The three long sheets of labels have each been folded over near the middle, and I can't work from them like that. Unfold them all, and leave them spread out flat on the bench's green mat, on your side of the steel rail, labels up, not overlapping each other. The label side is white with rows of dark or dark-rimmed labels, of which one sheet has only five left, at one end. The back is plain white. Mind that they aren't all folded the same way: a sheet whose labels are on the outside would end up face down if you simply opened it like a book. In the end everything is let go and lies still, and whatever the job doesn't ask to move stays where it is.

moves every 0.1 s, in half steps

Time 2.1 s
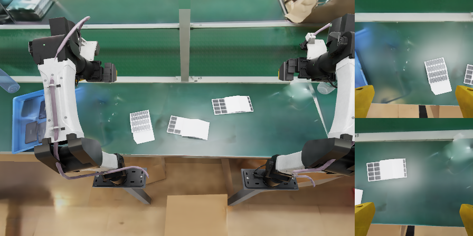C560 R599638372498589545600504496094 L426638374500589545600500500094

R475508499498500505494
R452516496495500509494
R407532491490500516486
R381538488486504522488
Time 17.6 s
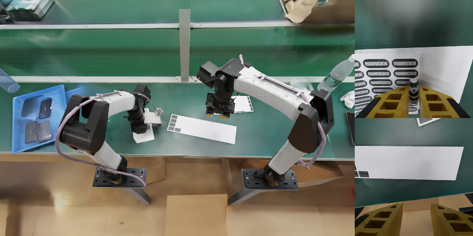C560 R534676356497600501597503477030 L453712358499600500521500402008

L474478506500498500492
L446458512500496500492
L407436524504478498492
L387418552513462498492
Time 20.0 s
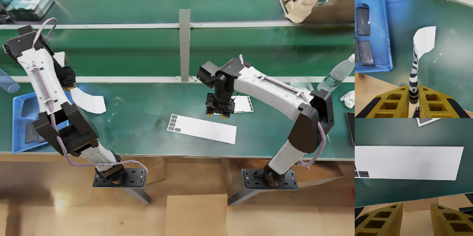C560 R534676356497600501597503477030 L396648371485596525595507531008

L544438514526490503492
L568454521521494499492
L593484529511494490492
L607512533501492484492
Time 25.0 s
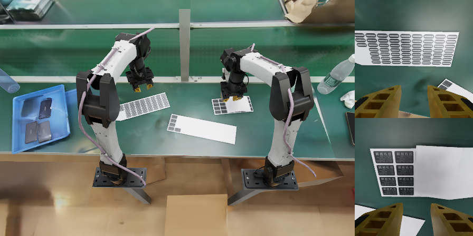C560 R556698388500600496600500508030 L458680392500600500594500534029

R509498514 L485472496506502499500
R507498510 L489474501508502498500
R503500505 L493482499
L497492499
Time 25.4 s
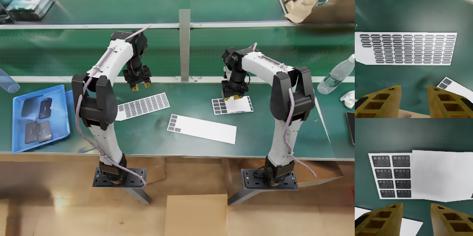C560 R557697390500600497600501507030 L456677392501600503594498534029

hold
hold
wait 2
R495522504500504500500
R494544510500506500500
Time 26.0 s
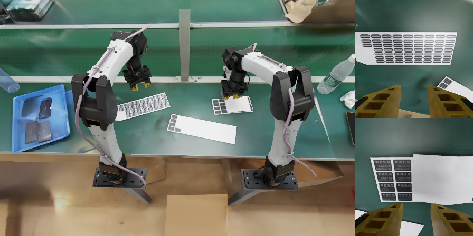C560 R556698392499600500600501507030 L456676391501600503594498533029

R495564504496506500500
R500576491492508497500
R503566479489506496500
R506552471489506496500
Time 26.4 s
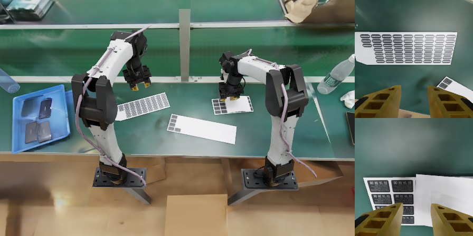C560 R555707395498600501600502505030 L456676391501600503594498533029

R505534473490504498500
R505526473492504497500
R506522475492504497500
R505522473490504498500
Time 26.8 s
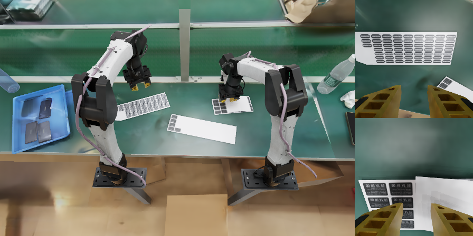C560 R555708395498600501600502505030 L456676391501600503594498533029

R506520475490504498500
R506520475490504498500
R506518475492504497500
R506516475492504497500
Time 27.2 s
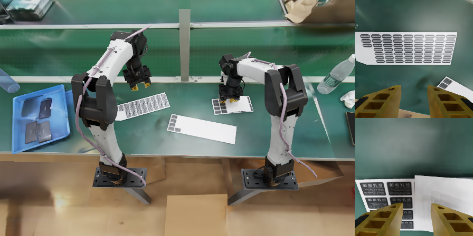C560 R555710394499600499600501504030 L456676391501600503594498533029

R504514480494502496500
R501506488
R499504494
R500502496
